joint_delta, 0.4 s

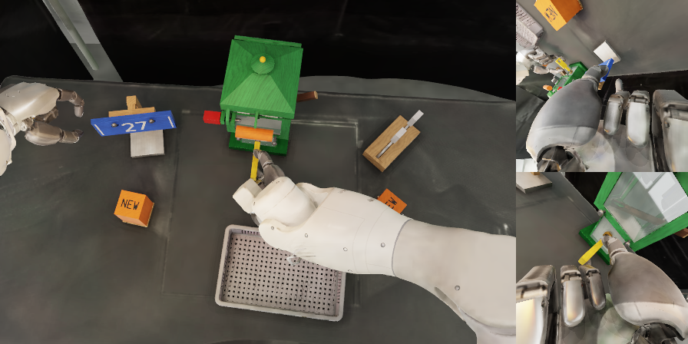R joints 89 -15 -31 78 113 -36 29, 538 21 59, 81 49 -31, 38 -4 92, 42, tips -51 -68 200, -49 -120 200, -25 -77 96, -5 -80 91, 13 -87 82. L joints 107 -41 -64 55 -44 -6 24, 587 356 137, 5 -33 -94, 99 14 0, 29, tips -45 76 196, -44 113 195, -25 77 98, -4 79 93, 14 85 83. Camera 237 13 950, 30 0 -95, 1 -100 0

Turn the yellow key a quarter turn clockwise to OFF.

R509511487493514505495467t504493498i503508498 L500500500500500500500503t500501500i500500500
